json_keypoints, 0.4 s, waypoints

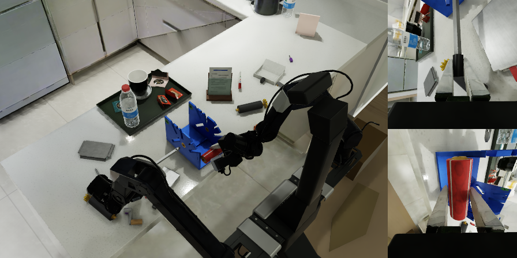R 311 31 78, 74 16 -66, 67 -3 74, 36. L 427 297 70, 43 -78 -45, -69 3 -72, 17. Camera -235 649 1148, 48 -45 -75, -69 -73 0
{"right": {"points": [222.6, 12.1, 156.8, 292.6, 31.5, 57.3, 329.8, 30.0, 98.7]}, "left": {"points": [374.5, 390.5, 124.2, 413.7, 297.3, 57.1, 439.4, 296.3, 83.7]}}

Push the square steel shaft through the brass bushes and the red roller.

{"right": {"points": [234.7, 11.4, 153.5, 309.5, 29.5, 59.1, 337.5, 28.4, 90.5]}, "left": {"points": [373.9, 389.8, 123.9, 418.4, 296.7, 61.7, 434.2, 296.2, 77.9]}}
